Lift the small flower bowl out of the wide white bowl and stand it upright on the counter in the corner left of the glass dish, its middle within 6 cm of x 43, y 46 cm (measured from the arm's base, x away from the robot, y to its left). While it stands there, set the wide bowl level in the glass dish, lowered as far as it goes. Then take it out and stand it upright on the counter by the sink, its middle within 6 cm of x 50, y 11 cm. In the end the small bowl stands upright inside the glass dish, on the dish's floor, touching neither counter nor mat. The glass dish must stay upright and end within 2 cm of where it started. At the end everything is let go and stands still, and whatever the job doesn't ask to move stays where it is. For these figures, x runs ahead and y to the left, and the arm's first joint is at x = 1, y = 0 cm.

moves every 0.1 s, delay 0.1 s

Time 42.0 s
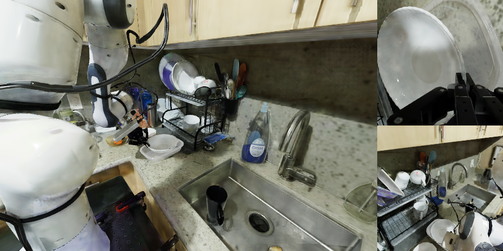C525 R447616429555582515422557476006e443472351

hold
hold
hold
hold
hold
R500501499499500501521
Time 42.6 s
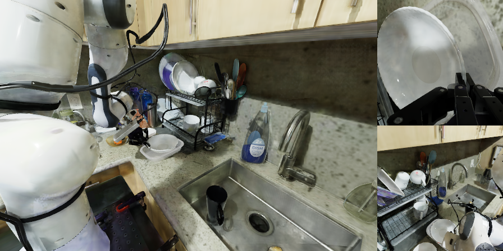C525 R447616429556582516422558476006e443472351

R500501499499500501521
R500501499499500501520
R498501499499500501511
R497501499
R497501499
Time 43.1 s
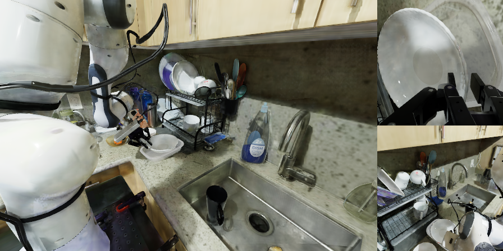C525 R448617429556582515422558477026e443472351

R497501499
R497501499
R497501499
R497500499
R498500499
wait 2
